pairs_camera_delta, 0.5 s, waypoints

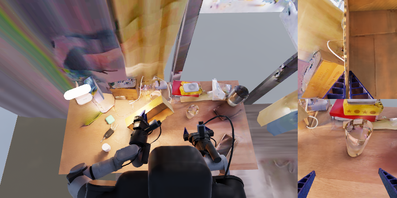R 268 167 1134, -13 -52 84, 99 -15 6, 103. L -22 73 1114, 20 -73 65, 53 64 55, 7. Camera 1239, -2 -39 -92

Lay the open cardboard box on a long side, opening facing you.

L: position x=+54 y=-9 z=+30 rotation rx=+14.2 ry=-9.4 rz=+24.8 grip=-7
